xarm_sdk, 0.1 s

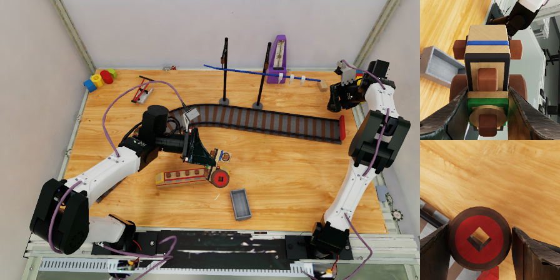R 516 -436 66, 57 32 -76, 43 -90 -6, 51. L 202 31 202, 1 -97 -26, -50 -23 84, 31. Camera -178 10 953, 51 3 -86, 2 -100 -2
right.set_servo_cartesian([515.9, -436.2, 66.0, -175.5, -40.6, 22.7])
right.set_gripper_position(501)
left.set_servo_cartesian([202.2, 31.4, 201.6, 107.0, -28.8, -7.7])
left.set_gripper_position(304)

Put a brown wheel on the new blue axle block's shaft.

right.set_servo_cartesian([497.3, -454.8, 115.7, -180.2, -43.2, 11.4])
right.set_gripper_position(375)
left.set_servo_cartesian([202.2, 31.4, 201.6, 107.0, -28.7, -7.6])
left.set_gripper_position(186)
